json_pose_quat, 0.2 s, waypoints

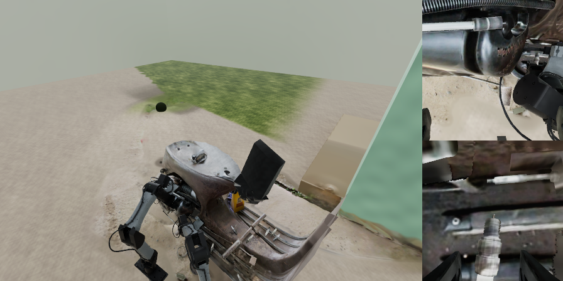R 342 135 20, 62 -4 -78, -14 -99 -5, 46. L 272 273 309, 48 -1 -88, -1 -100 1, 98. Camera -298 -414 1273, 71 48 -51, 56 -83 0
{"right": {"position": [0.342, 0.135, 0.020], "rotation": [0.003, -0.941, 0.074, -0.331], "gripper": 0.046}, "left": {"position": [0.272, 0.273, 0.309], "rotation": [0.006, 0.969, -0.003, 0.249], "gripper": 0.098}}

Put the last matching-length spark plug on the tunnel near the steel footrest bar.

{"right": {"position": [0.342, 0.136, 0.015], "rotation": [0.011, -0.944, 0.074, -0.321], "gripper": 0.047}, "left": {"position": [0.273, 0.273, 0.310], "rotation": [0.006, 0.968, -0.003, 0.249]}}
